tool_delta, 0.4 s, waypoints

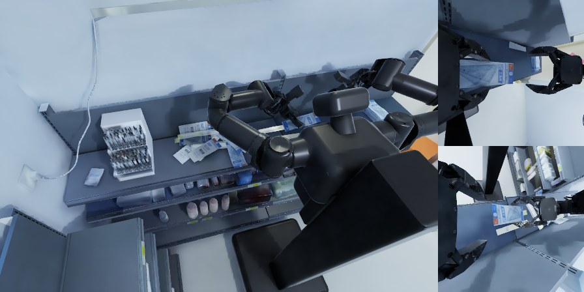R 559 839 874, -51 86 -3, 2 5 100, 103. L 447 887 846, 76 65 3, 8 -4 -100, 76. Camera 1027, 0 80 60, 100 0 0

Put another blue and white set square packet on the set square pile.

R528480502501494485499 L500500500500500500487
